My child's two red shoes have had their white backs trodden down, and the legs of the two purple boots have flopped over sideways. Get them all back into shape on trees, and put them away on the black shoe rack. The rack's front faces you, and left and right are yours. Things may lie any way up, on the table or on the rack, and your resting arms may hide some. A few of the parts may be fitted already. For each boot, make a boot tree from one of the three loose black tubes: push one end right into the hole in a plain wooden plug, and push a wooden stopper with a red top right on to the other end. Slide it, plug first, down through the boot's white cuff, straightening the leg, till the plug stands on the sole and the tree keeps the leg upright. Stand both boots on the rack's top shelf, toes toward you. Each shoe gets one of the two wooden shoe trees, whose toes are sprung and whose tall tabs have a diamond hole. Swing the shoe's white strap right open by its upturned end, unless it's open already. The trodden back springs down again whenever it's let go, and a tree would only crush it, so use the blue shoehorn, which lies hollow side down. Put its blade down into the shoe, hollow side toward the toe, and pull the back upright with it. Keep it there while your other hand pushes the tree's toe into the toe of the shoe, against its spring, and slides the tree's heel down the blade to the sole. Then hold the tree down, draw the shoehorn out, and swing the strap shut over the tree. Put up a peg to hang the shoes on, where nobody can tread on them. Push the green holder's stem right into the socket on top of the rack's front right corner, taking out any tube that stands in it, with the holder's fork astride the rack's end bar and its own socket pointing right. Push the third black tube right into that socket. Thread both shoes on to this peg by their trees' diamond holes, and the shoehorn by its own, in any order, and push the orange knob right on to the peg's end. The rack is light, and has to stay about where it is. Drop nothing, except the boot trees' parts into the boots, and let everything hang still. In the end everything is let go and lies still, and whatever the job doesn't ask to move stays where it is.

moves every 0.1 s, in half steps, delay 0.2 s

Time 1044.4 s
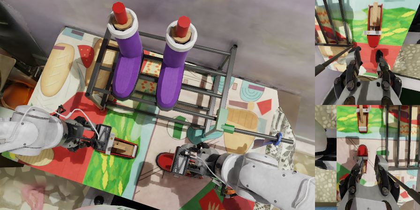C578 R522704254441577523527492596033e606598211 L450706268533594506478514403039e364608243

R447506500 L453496523
R449506501496498495500 L481498511
R441506506494500494500 L499496503
R424504506494498496500 L501496502
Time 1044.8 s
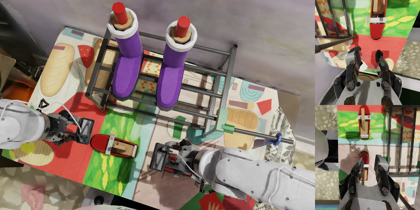C578 R509705256444581520526494596033e598600223 L439706272534594508479515404039e360604235

R450504503e447494547 L501496504
R449504501496498495500e442488546 L503496503
R443508508497498491500 L503496501
R429504511497498492500 L503498501
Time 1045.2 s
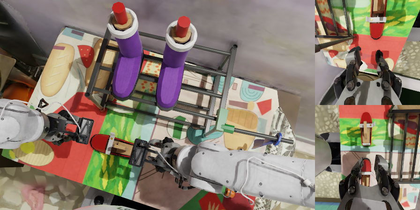C578 R497706256447583517526497597033e588601233 L439706272534594508479516404039e360604235

R448504504
R459504504497498499500e448490527
R463506503497500497500e445484524
R468504505498498494500
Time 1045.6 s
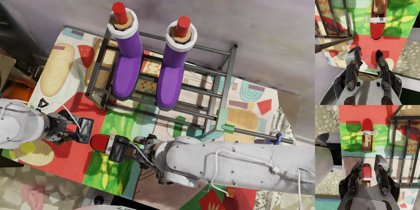C578 R486706258449585514525499597033e578601240 L439705272534594508479516404039e360604235

R474502505
R479502506
R481504500497500499500e464484511
R485504501e461478510
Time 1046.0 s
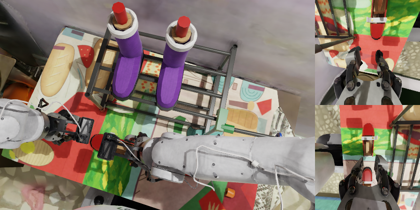C578 R480707259451586513524499597033e569599243 L439705272534594508479516404039e360604235

R491502505501498496500
R493504505
R488502502
R490502502e476488504
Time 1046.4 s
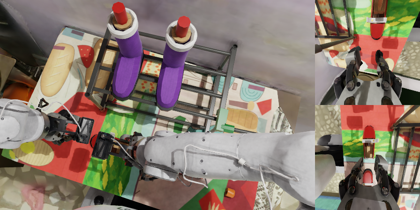C578 R477707259452587512524500597033e564597245 L439705272534594508479516404039e360604235

R496502499e480488503
R503502503
R505502502
hold
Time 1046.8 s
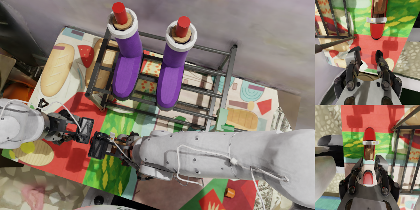C578 R475707259451587512524500597033e561596245 L439705272534594508479516404039e360604235

hold
hold
hold
hold
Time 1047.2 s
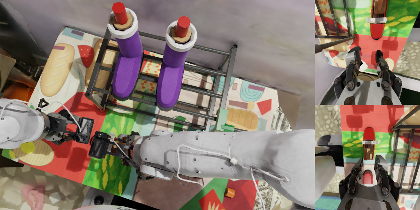C578 R476707259452587512524500597033e560597245 L439705272534594508479516404039e360603233

R490516502 L471496508
R480532503499500498500 L442492517
R483530500 L444494520
R487524498e469506507 L447494519
R490522502e468502505 L449492516
R490520502 L445492518
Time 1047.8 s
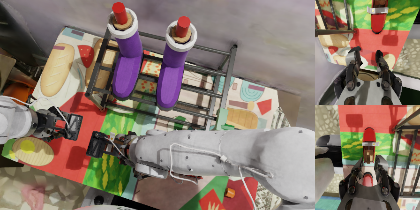C578 R473712260452587512524500597033e557599247 L430704275535593507478516404039e359601228

R494512502 L468496512
R495510498 L474498509
R496508499 L473496508
R496508499e482496502 L469496509
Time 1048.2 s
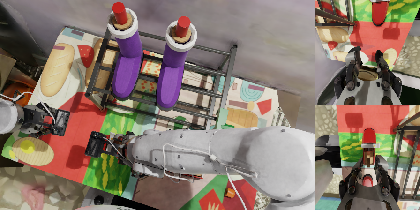C578 R471715260452587512524500597033e553600247 L423703277535593507478516404039e358599224

R496508499e481494500 L476498509
R499506503 L481498507
R499504503 L482498504
R498504501 L482498504
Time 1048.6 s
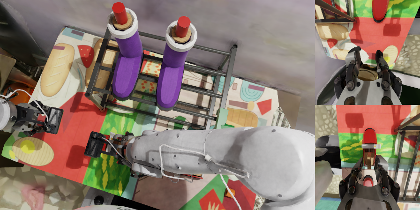C578 R471716260452587512524500597033e551600247 L419702279535594508479516404039e357598222

R497504499 L482498504
R497506499 L483498506
R497504497 L487500505
R497502497 L492500503e501490504
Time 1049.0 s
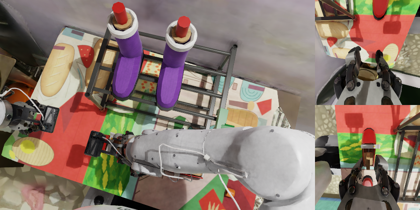C578 R471717261453587512524500597033e550600247 L416702279535594508479516404039e357598221

R497502497 L496500499e501490504
L497502497
L499502496
hold
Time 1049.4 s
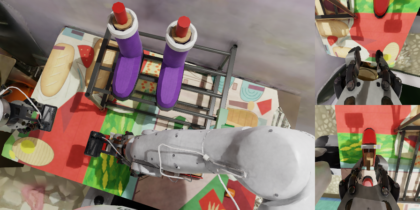C578 R470717260452587512524500597033e550600248 L415702280534594508479516404039e357597222

hold
R500500500500500500468
R500500500500500500468
R500500500500500500481
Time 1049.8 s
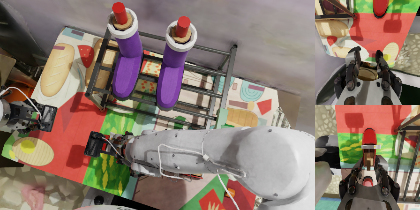C578 R470717260452587512524500597020e550600248 L415702280534594508479516404039e357597222

R500500500500500500491
R500500500500500500491
R500500500500500500491
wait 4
R504474499
R508450497500498500491
R536432487505488502491
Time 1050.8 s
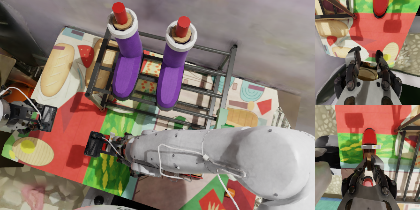C578 R471716260453588511524500597011e552598247 L415702280534594508479516404039e358597222

R565430474508478504491
R585432465508474504491
R590434466510474503491
R591434463510474503491
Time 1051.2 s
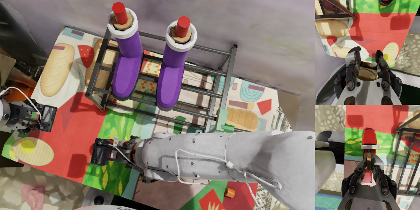C578 R481703254449586507510497599011e561586242 L415702280534594508479516404039e358597222

R589434464508476504491e581434430
R590434466510476503491e582440422
R588434466510476505491
R579450472507478502491
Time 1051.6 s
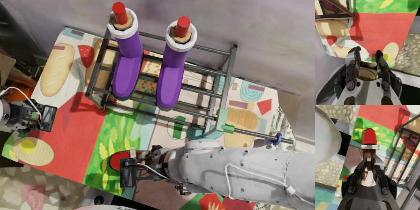C578 R499690246446584502490491599011e575573230 L415702280534594508479516404039e358597222

R572464481508484499491
R567470485508484499491
R541480490504490499491
R544486493505492496491e527492458
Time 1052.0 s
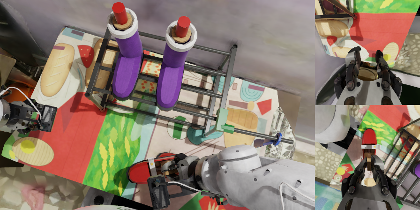C578 R513682240446584497474486595011e585565216 L415702280534594508479516404039e358597222

R558488485507484495491e534494447
R569488486509484495491
R545492495505492496491
R545498495506492494491
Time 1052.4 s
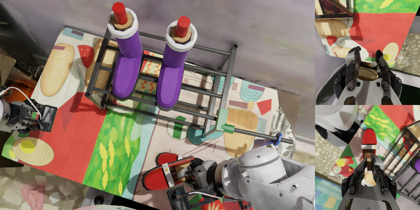C578 R525680238450586496463483591011e591563207 L415702280534594508479516404039e358597222

R559502492507484491491
R571504491509484488491
R546500498506492494491e520504467
R546502498506492494491e522508467
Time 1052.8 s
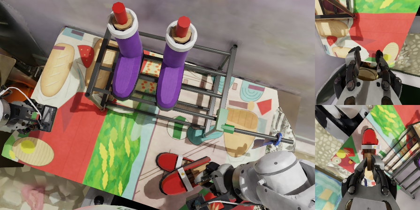C578 R536681236456590495452481586011e594562200 L415702280534594508479516404039e358597222

R560504495507486491491
R572506493509484488491
R545502496506492494491
R544502497506492494491
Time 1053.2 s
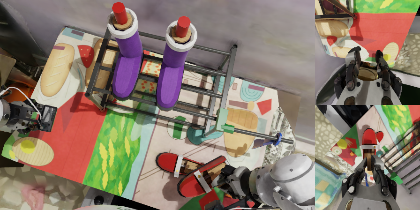C578 R548683235463593495442481580011e596562194 L415702280534594508479516404039e358597222

R560504495507486491491
R575506494509484488491
R546502498506492494491e508502474
R544502499506492494491e508502476
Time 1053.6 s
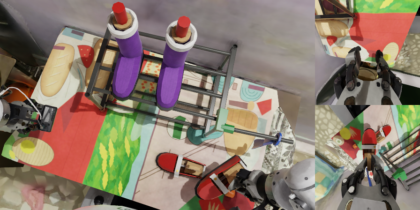C578 R559684233469595497433481572011e597561190 L415702280534594508479516404039e358597222

R559502498507486491491
R577502500508484487491
R549500499505490492491
R548496508505490492491
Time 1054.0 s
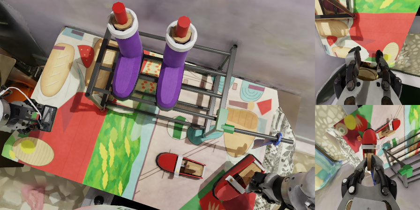C578 R570685233476597498425483564011e597561186 L415702280534594508479516404039e358597222

R559494515505484490491
R575492520507484485491
R546494511503492490491
R541488519501492491491
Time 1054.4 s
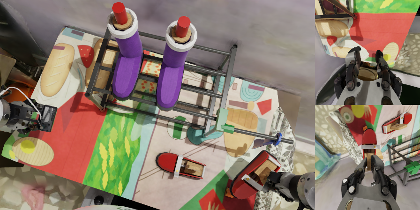C578 R582684235483599500418486555011e596559186 L415702280534594508479516404039e358597222

R550484533502486489491
R565480545503482484491
R539488526501490491491
R530486530501488491491e498502511
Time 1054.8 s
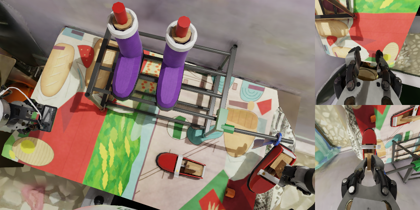C578 R592681241491600500412492547011e594558188 L415702280534594508479516404039e358597222

R529484534499482492491
R532482542503484490491
R527486533501488491491
R516488526499488492491
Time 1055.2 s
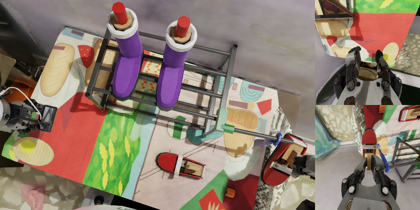C578 R598679247497600500408498538011e593558192 L415702280534594508479516404039e358597222

R509490524498486494491
R503492520499488496491
R504492518499492496491
R504492516499492498491
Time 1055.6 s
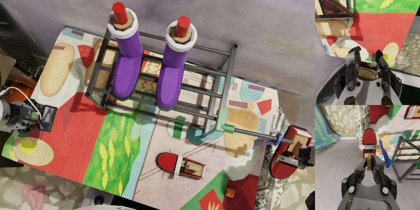C578 R600677251501600499405501531011e591558195 L415702280534594508479516404039e358597222

R504492516501492497491
R504494516501492496491
R503494514499492496491
R501496508
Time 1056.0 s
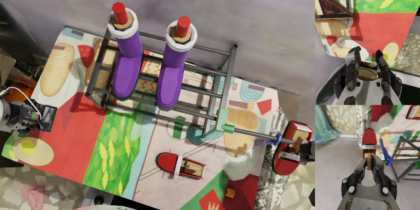C578 R600676254504600499403504524011e590557197 L415702280534594508479516404039e358597222

R501498504
hold
hold
hold
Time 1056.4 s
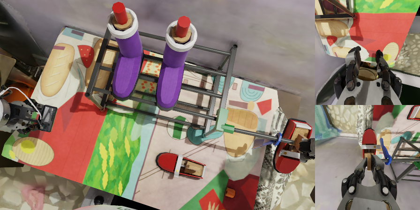C578 R601675255504600498403505522011e589557199 L415702280534594508479516404039e358597222

R489498504
R479498506
R481500505
R484502504
R484502504
R482502502
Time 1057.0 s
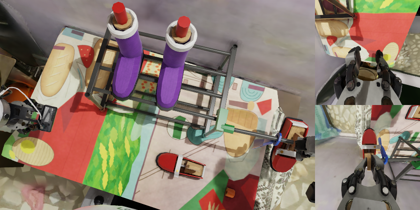C578 R598675256505600498403505522011e589557199 L415702280534594508479516404039e358597222

R488502502
R490502502
R488502502
R484502504
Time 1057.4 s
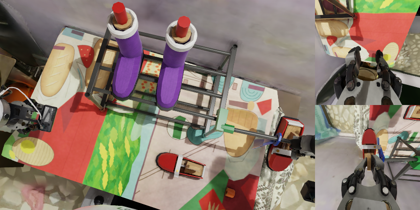C578 R595676257505600498403505522011e588557200 L415702280534594508479516404039e358597222

R488500502
R494500500
hold
hold
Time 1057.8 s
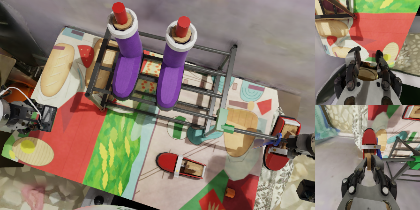C578 R593676257505600498403505522011e588557201 L415702280534594508479516404039e358597222

hold
R479502506
R457504509
R446506511
R448506510
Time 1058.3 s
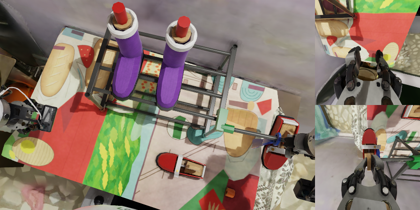C578 R589676258505600499403505523011e587557202 L415702280534594508479516404039e358597222

R448506510
R446506511
R450506509
R457506509
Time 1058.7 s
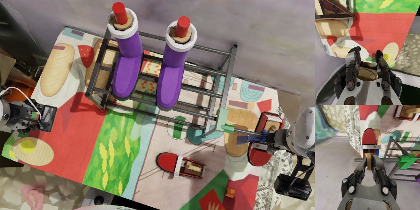C578 R579677261505600499403505523011e584557206 L415702280534594508479516404039e358597222

R468506505
R474504505
R478504504
R480504503
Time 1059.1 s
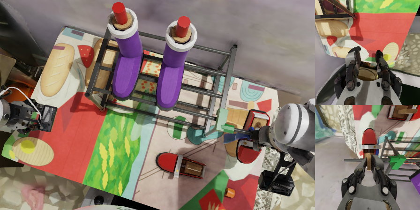C578 R572678262505600498403505523011e582557209 L415702280534594508479516404039e358597222

R484502502
R484502502
R484502504
R490502502
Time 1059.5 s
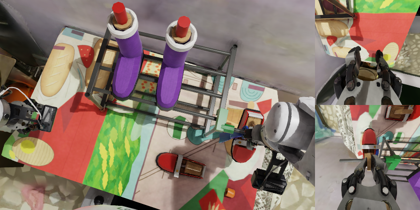C578 R568678263505600499403505522011e581557211 L415702280534594508479516404039e358597222

R494504502
R497506503
R497504503
hold
